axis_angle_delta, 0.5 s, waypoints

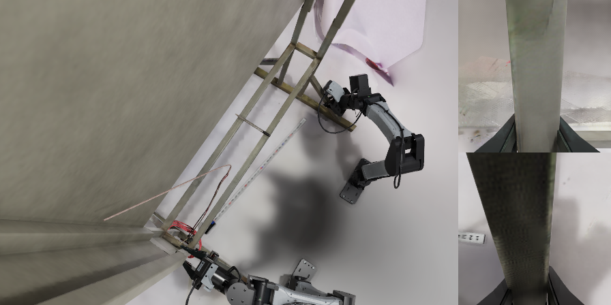R 288 -439 99, 55 -1 -83, -1 -100 1, 22. L 410 351 451, 99 3 10, 3 -100 0, 26. Camera 334 236 1385, 13 -20 -97, -83 -56 0

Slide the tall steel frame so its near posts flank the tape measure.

right position: -4.3 -0.6 -0.9; rotation: -0.07 0.53 -0.84 8.0; gripper: 0.0
left position: -0.2 -2.4 1.8; rotation: 0.22 -0.33 -0.92 6.7; gripper: 0.0
